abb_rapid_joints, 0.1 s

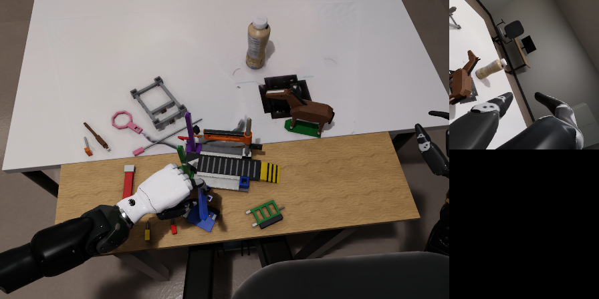R joints -12 -22 -31 -22 -20 -6 11, 427 -341 316, 85 53 -1, 25 -38 89, 26, tips -1 92 171, -1 139 178, -14 100 120, -32 100 120, -50 102 118. L joints -50 63 -73 -26 11 3 16, 355 92 169, 2 -70 -72, 62 -56 56, 10, tips -1 105 161, -4 136 172, 7 102 116, 26 106 115, 44 111 111. Camera 117 64 872, 44 -3 -90, -8 -100 0
T_ROB_R: MoveAbsJ [-12.5,-22.2,-30.7,-21.8,-19.6,-5.7,11.4], vmax, fine, tool0;
T_ROB_R: g_MoveTo 26.2;
T_ROB_R: Set_thumb [-0.6,91.9,171.2];
T_ROB_R: Set_index [-1.4,139.1,178.5];
T_ROB_R: Set_middle [-14.3,100.1,119.8];
T_ROB_R: Set_ring [-32.0,99.9,119.6];
T_ROB_R: Set_little [-50.3,102.4,118.4];
T_ROB_L: MoveAbsJ [-49.9,62.7,-72.7,-25.8,10.6,2.9,16.3], vmax, fine, tool0;
T_ROB_L: g_MoveTo 10.4;
T_ROB_L: Set_thumb [-1.0,105.3,161.3];
T_ROB_L: Set_index [-3.7,136.5,172.2];
T_ROB_L: Set_middle [7.3,102.1,116.0];
T_ROB_L: Set_ring [26.2,106.3,114.8];
T_ROB_L: Set_little [44.2,110.9,111.4];

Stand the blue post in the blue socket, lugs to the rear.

T_ROB_R: g_MoveTo 31.7;
T_ROB_R: Set_thumb [-0.6,92.0,171.2];
T_ROB_R: Set_index [-1.4,139.0,178.5];
T_ROB_R: Set_ring [-32.0,100.0,119.4];
T_ROB_L: MoveAbsJ [-51.7,56.5,-70.9,-24.6,2.2,7.4,14.7], vmax, fine, tool0;
T_ROB_L: g_MoveTo 0.0;
T_ROB_L: Set_index [-3.7,136.3,172.1];
